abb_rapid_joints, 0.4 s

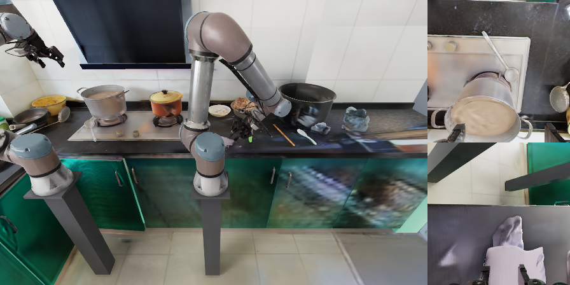R joints 30 -81 128 -101 -70 -63, 330 -474 51, 3 64 -77, 4 77 64, 34. L joints 72 -127 112 -102 -82 -16, 370 412 431, 48 0 -88, -1 100 -1, 88. Camera -656 -371 676, 83 1 -56, 1 -100 0
T_ROB_R: MoveAbsJ [30.0,-80.7,127.8,-101.4,-69.9,-63.3], vmax, fine, tool0;
T_ROB_R: g_MoveTo 33.7;
T_ROB_L: MoveAbsJ [72.2,-127.1,112.0,-102.0,-81.6,-16.3], vmax, fine, tool0;
T_ROB_L: g_MoveTo 87.6;

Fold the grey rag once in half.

T_ROB_R: MoveAbsJ [27.3,-90.8,128.6,-100.5,-68.4,-63.0], vmax, fine, tool0;
T_ROB_R: g_MoveTo 74.0;
